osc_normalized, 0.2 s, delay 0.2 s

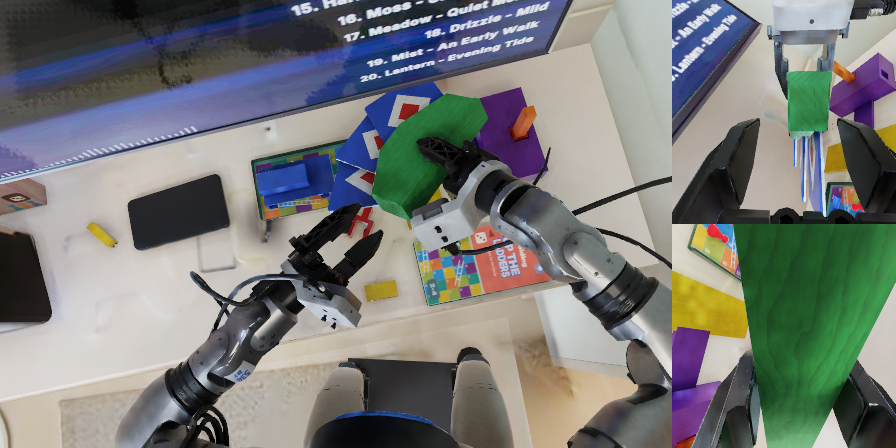R 371 -32 144, 56 61 -56, 40 39 83, 35. L 282 44 162, 68 -73 2, -40 -40 -83, 53. Camera 156 -6 850, 18 12 -98, 3 -99 -12

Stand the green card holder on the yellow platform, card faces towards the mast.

[0.001, -0.002, -0.003, 0.002, -0.002, 0.003, 1.00, -0.001, 0.000, -0.002, 0.000, 0.000, 0.000, -0.32]
